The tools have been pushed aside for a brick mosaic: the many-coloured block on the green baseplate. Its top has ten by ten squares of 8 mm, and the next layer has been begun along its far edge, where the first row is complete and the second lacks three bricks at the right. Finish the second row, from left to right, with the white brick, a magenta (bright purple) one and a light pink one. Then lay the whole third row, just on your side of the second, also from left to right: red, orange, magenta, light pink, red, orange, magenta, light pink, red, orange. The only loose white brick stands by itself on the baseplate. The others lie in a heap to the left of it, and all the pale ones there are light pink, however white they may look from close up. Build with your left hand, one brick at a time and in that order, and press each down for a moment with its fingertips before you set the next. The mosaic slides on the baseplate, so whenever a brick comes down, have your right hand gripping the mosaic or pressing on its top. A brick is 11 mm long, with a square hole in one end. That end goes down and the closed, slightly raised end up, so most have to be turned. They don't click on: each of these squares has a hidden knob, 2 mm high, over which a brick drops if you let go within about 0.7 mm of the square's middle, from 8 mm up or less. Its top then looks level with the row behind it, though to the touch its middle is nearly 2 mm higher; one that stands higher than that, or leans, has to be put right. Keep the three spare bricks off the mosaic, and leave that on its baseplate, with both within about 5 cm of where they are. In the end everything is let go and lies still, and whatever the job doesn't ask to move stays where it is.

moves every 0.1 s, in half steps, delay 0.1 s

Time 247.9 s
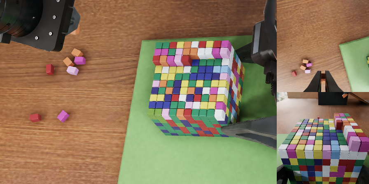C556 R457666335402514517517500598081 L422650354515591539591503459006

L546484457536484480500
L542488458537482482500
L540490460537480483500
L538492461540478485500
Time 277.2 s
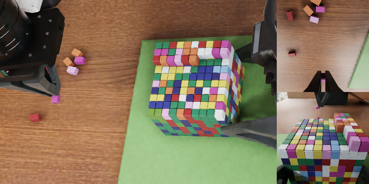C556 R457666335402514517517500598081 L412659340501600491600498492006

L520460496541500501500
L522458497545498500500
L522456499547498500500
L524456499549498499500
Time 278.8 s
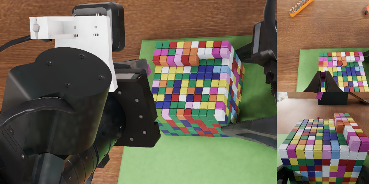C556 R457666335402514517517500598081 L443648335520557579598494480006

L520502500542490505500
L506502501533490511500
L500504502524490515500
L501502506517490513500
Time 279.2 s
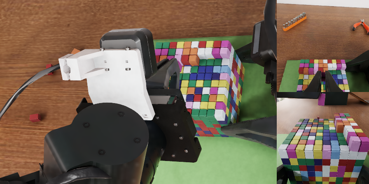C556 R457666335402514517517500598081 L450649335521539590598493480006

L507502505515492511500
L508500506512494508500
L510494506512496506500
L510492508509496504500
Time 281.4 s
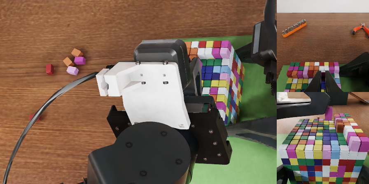C556 R457666335402514517517500598081 L454651335517531594598499482006

L498516511
L496512511
L496510511
L500508508
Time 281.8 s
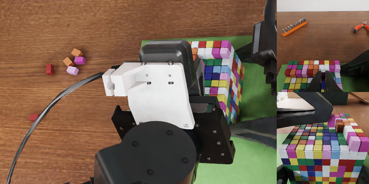C556 R457666335402514517517500598081 L454653336516531594599500483006

L500508508
L499508506
L499506506
L499506504
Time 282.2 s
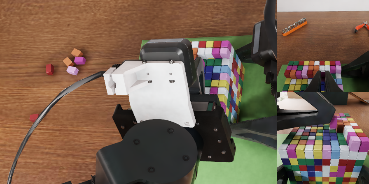C556 R457666335402514517517500598081 L454653337516531594599500483006

L499506504
L500506502
L500504502
hold
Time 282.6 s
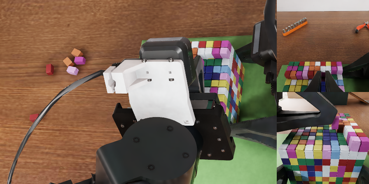C556 R457666335402514517517500598081 L454654337516531594599500483006

hold
hold
hold
hold
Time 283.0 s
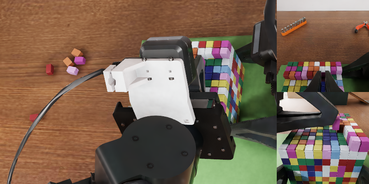C556 R457666335402514517517500598081 L454654337516531594599500483006

hold
L498502502
L499504504
L499504506
L499504506
L501502506
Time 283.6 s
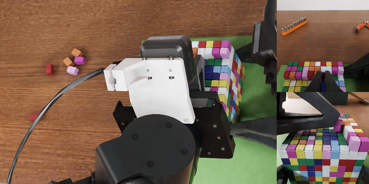C556 R457666335402514517517500598081 L454654338516532594599500483006

L501500506
L503500505
L503500505
L503502503
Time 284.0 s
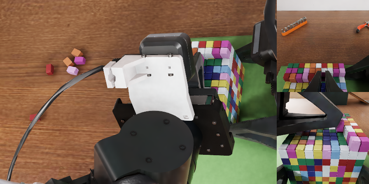C556 R457666335402514517517500598081 L454654339516531594599500483006

L503502503
hold
hold
hold
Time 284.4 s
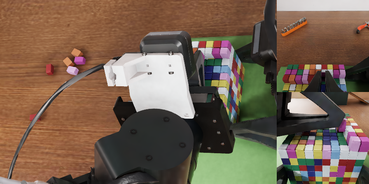C556 R457666335402514517517500598081 L454655339516531594599500483006

hold
L502500500
L502500498
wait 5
L502498500
hold
hold
hold
hold
L507468496505500493500
L513438493509500486500
L511434485509502484500
L506436482507500486500
L499464476503500493500
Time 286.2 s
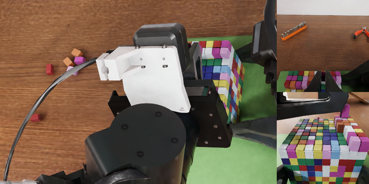C556 R457666335402514517517500598081 L455650339518530594598498482006

L494480475501498496500
L492492481502496498500
L489500488
L486506491502494500500
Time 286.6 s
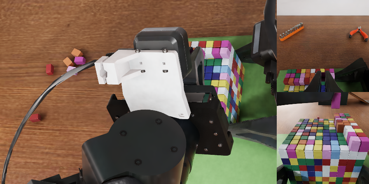C556 R457666335402514517517500598081 L456648336519530593598498480006

L486512491500496502500
L486518491
L486524491499496504500
L484522491499496504500
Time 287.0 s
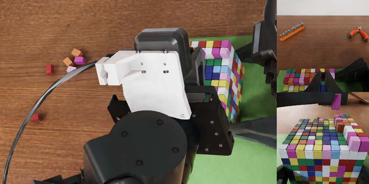C556 R457666335402514517517500598081 L456649336519531593598498481006

L484516491
L484512491
L486510491
L484510491
L484510491
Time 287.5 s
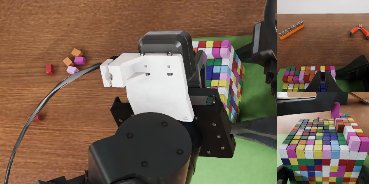C556 R457666335402514517517500598081 L455650336519531593598499481006

L488508492
L492504494
L495500497
hold
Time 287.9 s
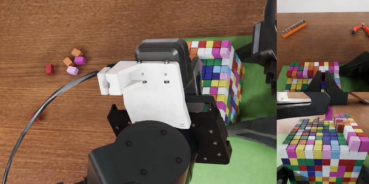C556 R457666335402514517517500598081 L454651335517531593598500482006

hold
hold
hold
L501504504
L499508506
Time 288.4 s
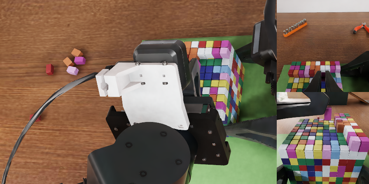C556 R457666335402514517517500598081 L454651335517531594598500482006

L498514509498498502500
L498518509
L500514510
L501510512
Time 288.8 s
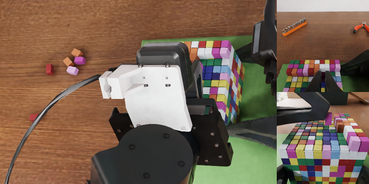C556 R457666335402514517517500598081 L454653335517531594598500482006

L501506514
L501504514
L503502512
L505500511
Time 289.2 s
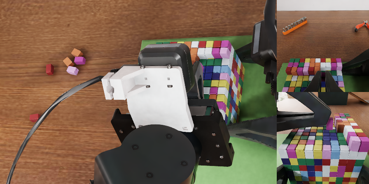C556 R457666335402514517517500598081 L454654336516531594599500483006

L505498511
L505498511
L506498509
L510496506
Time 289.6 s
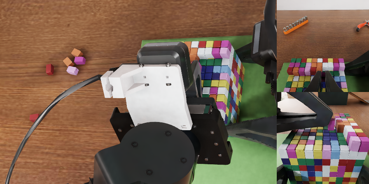C556 R457666335402514517517500598081 L453654337515532594599500484006

L509496504
L505496503
hold
hold
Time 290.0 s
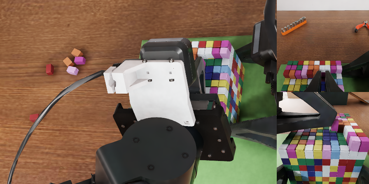C556 R457666335402514517517500598081 L454654337516531593599500483006

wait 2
L500500502
L501500504
L500502508
L500504508
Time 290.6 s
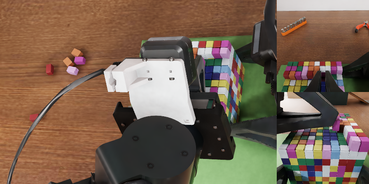C556 R457666335402514517517500598081 L454654338516531594599500483006

L499504506
L501504506
L501502504
L501502504
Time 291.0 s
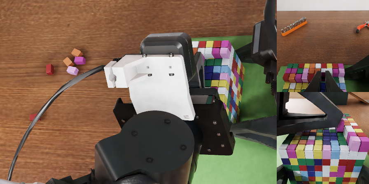C556 R457666335402514517517500598081 L454654339516531594599500483006

hold
hold
hold
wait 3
L500500500500500500526
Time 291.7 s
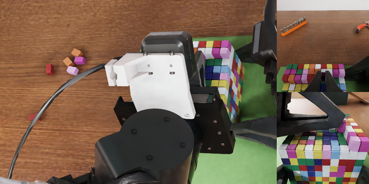C556 R457666335402514517517500598081 L454655339516531594599500483006

L500500500500500500526
L500500500500500500513
hold
hold
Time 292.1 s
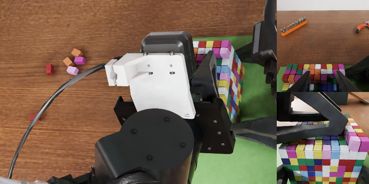C556 R457666335402514517517500598081 L454655339516531594599500483031

hold
L500496500500500500469
L500494500500500500469
L501494504500500500490
L503494505
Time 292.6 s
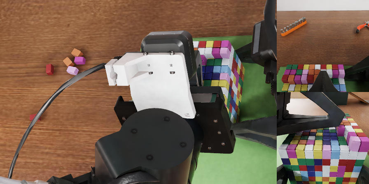C556 R457666335402514517517500598081 L454654339516531594599500483000

L504496507
L503500505
L501506504
L498512500
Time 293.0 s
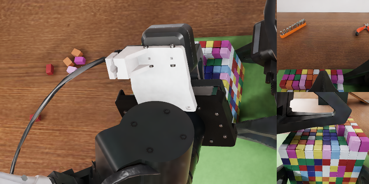C556 R457666335402514517517500598081 L455654341516531594599499483000

L497514497497502505500
L497516495495502505500
L495512495497502505500
L495512497
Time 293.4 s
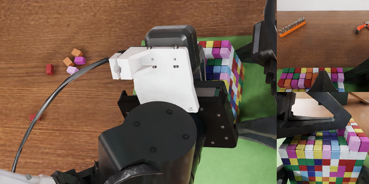C556 R457666335402514517517500598081 L455655341517532593598500483000

L495512497
L495512495
L495512495
L495510495
L495510495
L495510495
L495510495
L495510497
L495510497
L495510497
L493508497
L495508497
L495508497
L493508497
L495508497
L500464498505500493500
L506420499509500484500
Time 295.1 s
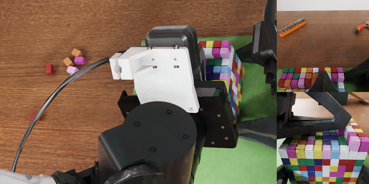C556 R457666335402514517517500598081 L455655341517532593598500482000

L503406497509500484500
L508394500510498481500
L492418508501500485500
L477440515493502489500
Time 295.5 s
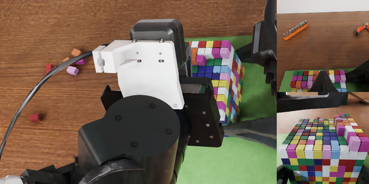C556 R457666335402514517517500598081 L452650339517534592598503481000

L458452524483504489500
L448462524474508492500
L471460519482508485500
L480460519482510484500
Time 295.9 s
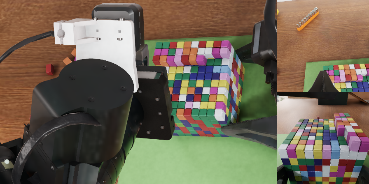C556 R457666335402514517517500598081 L439650342513551585598507481000

L470470521475514491500
L481458527485510489500
L490438537490514484500
L482438539487516487500
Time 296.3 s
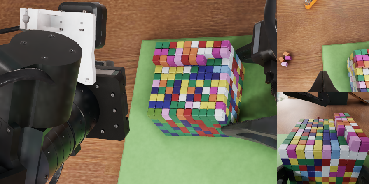C556 R457666335402514517517500598081 L429655341512569572597507478000

L464446543482516492500
L469450546482520492500
L474464547482522494500
L474480549481522498500
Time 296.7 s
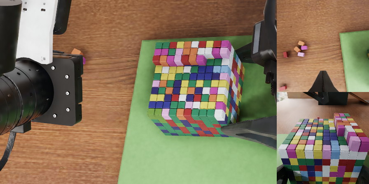C556 R457666335402514517517500598081 L417657343511583554597503475000

L479498544482522500500
L486498546488522501500
L492494547494518499500
L502478547504514499500
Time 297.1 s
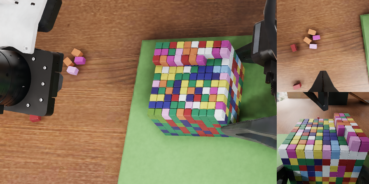C556 R457666335402514517517500598081 L410664344511593535595501468000

L504474546508510498500
L502474547508508498500
L498478548508506500500
L500478545508506500500
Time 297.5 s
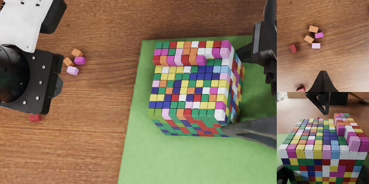C556 R457666335402514517517500598081 L408667344511595528593500464000

L502476545510506500500
L504470546514504497500
L506470546516502497500
L510472547516502497500
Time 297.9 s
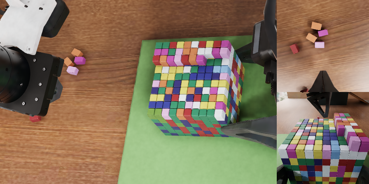C556 R457666335402514517517500598081 L407669344511596525593500462000

L511476549516500497500
L511474549518500498500
L511466549518500498500
L510464547518500496500
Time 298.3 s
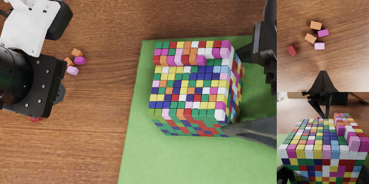C556 R457666335402514517517500598081 L407671345511596524593499462000

L510464547518500498500
L510462547518500498500
L510462547518500498500
L509466539516500497500
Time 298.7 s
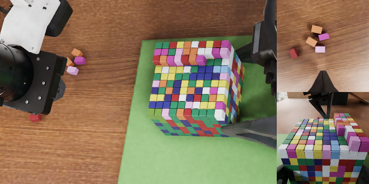C556 R457666335402514517517500598081 L407670346511596526593500462000

L505478523510500498500
L503486512506500499500
L502488508
L501490506
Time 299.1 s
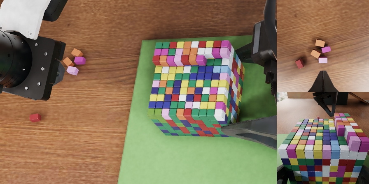C556 R457666335402514517517500598081 L408668350512595530593500462000

L501490504
L501492504
L500494502
hold
